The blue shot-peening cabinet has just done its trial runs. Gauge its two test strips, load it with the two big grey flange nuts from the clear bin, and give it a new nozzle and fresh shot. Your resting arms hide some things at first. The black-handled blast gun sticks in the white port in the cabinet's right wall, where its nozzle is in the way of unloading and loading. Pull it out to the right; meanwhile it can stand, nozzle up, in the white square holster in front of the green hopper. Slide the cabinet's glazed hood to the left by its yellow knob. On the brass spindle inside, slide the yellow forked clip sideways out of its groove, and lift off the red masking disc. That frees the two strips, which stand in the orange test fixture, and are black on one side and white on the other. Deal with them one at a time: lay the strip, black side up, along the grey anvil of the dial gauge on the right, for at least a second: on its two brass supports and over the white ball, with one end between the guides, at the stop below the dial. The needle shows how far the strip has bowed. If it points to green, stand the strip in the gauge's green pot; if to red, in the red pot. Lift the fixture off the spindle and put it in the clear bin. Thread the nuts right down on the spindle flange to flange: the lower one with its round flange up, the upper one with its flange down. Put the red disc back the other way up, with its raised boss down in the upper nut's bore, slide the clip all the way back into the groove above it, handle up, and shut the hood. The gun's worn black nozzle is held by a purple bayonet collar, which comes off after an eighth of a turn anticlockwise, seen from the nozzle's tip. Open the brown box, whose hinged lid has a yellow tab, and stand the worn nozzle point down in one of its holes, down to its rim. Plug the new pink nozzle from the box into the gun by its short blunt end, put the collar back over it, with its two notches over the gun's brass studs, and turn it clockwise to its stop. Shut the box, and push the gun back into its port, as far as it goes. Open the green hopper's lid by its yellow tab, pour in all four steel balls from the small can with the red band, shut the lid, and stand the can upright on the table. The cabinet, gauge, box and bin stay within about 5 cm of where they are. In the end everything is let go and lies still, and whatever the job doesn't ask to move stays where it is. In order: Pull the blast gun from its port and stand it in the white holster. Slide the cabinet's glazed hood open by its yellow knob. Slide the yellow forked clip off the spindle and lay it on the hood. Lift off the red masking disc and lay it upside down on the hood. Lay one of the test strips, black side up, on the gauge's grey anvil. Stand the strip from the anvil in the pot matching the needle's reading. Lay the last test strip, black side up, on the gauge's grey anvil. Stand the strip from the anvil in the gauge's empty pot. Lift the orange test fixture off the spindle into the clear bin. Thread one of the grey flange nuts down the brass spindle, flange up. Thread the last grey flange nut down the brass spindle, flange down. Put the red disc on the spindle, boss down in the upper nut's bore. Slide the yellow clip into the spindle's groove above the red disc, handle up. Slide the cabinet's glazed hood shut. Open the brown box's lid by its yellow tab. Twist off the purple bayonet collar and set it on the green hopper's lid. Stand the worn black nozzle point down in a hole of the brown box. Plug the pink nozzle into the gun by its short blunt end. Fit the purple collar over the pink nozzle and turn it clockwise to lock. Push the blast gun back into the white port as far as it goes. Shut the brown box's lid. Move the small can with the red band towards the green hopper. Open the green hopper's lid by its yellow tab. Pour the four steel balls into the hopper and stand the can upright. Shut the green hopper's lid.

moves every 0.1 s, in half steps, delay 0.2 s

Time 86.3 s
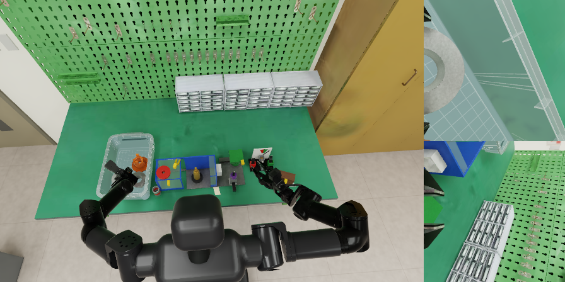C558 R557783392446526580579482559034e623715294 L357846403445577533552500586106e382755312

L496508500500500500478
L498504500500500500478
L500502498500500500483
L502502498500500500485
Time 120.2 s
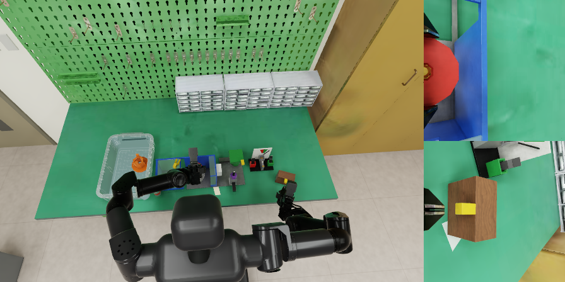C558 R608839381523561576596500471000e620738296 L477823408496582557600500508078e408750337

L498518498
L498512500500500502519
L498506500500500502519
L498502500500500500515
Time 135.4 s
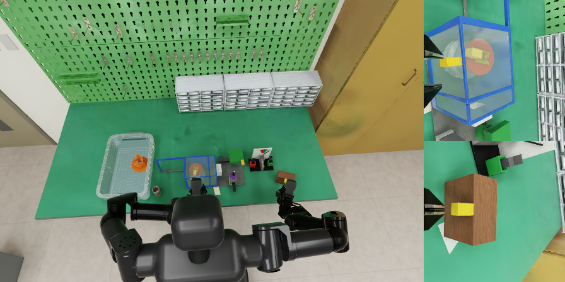C558 R609843386523561575596499471000e618741297 L485809371512560579599499486031e395760322

R506486519498502502500 L506472456506538503500e452462478
R505456516494502503500 L493490489502508502500
R510440527492500503500
R513442533490500501500 L496500500
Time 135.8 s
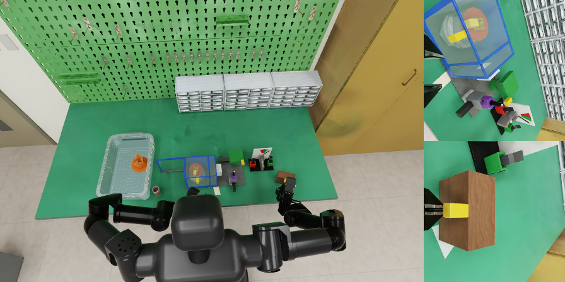C558 R609841389522564573596500471000e618741299 L488803361535557574590500457031e384752318

R514448543490500503500
R514452549490500505500
R519462556490500503500
R523472560490502503500
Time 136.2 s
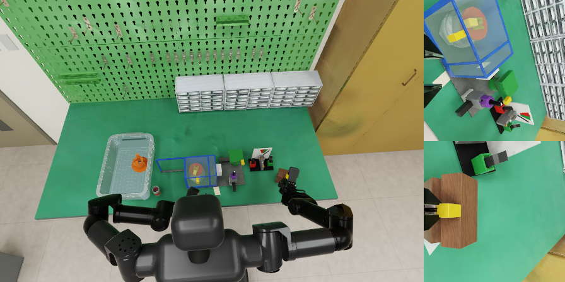C558 R611833395520572566596500471000e620734300 L488803361535557574590500457031e384752318

R519488562490502505500
R517496562490500505500
R509500537
R502492518
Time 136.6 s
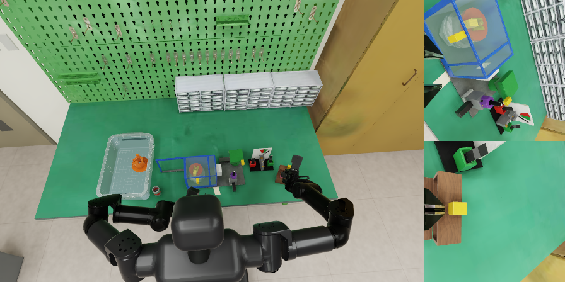C558 R615832406518579559596500471000e619734304 L488803361535557574590500457031e384752318

hold
hold
hold
R488458477
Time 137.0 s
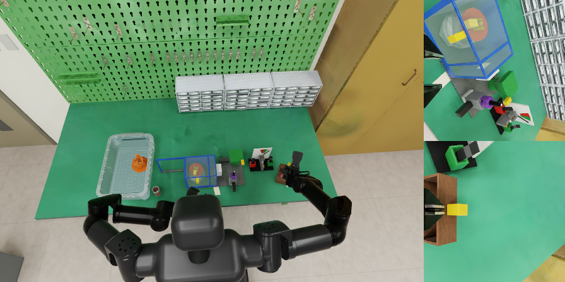C558 R616830408518579559596500471000e618733304 L488803361535557574590500457031e384752318

R478414454
R441424457506492499540
R407456466510486497540
R377490463506482499540
R378498468506482501529
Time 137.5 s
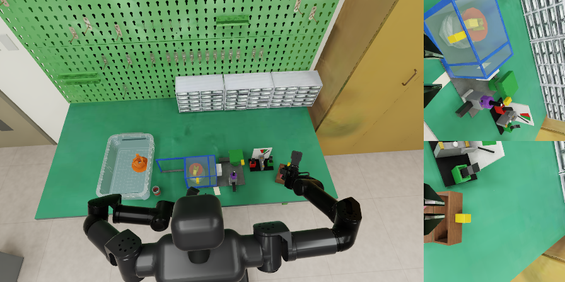C558 R603817401516576563597500475028e621727300 L488803361535557574590500457031e384752318

R376500471508482501517
R372500471508482501508
R370500469506482501500
R372498471508482501500
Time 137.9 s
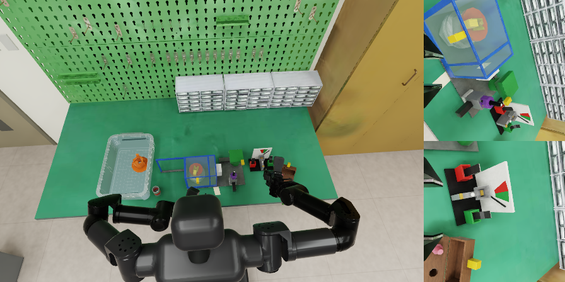C558 R579815396509572569599500487057e620730301 L488803361535557574590500457031e384752318

R370498473508482503500
R370500471506482503500
R370500473508482501500
R370500471508482501500e462578519
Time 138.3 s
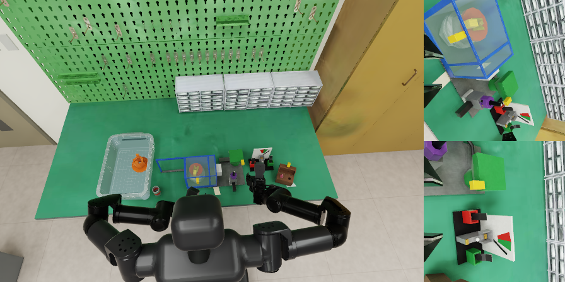C558 R554814391501567574600500499057e616740305 L488803361535557574590500457031e384752318

R404542496504488502500e456584516
R440582521502494504500
R479564516
R492524501
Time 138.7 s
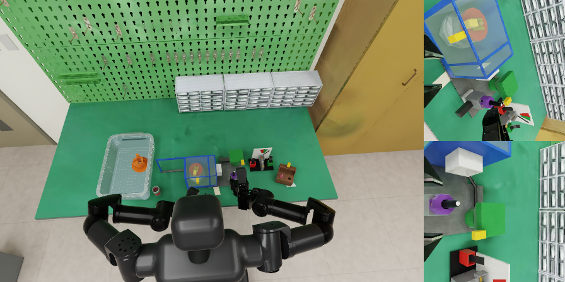C558 R535821391494563577600500508057e610752309 L488803361535557574590500457031e384752318

hold
hold
hold
R499512514
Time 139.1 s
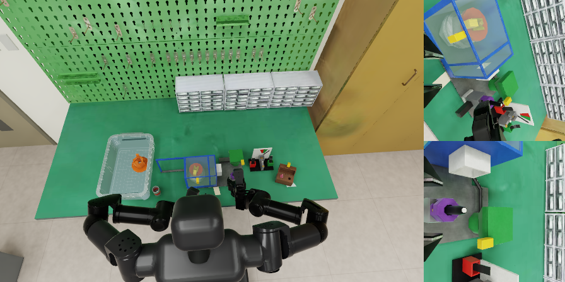C558 R534824392494564577600500508057e607757310 L488803361535557574590500457031e384752318

R498522524
R498522526
R498516522
R498512518
R499510516
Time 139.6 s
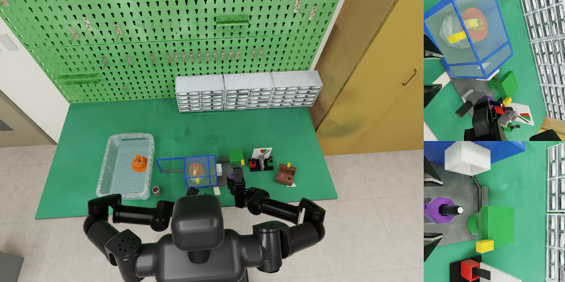C558 R533828396494564577600500508057e605759311 L488803361535557574590500457031e384752318

R499508514
R499508512
R499508512
R499508514
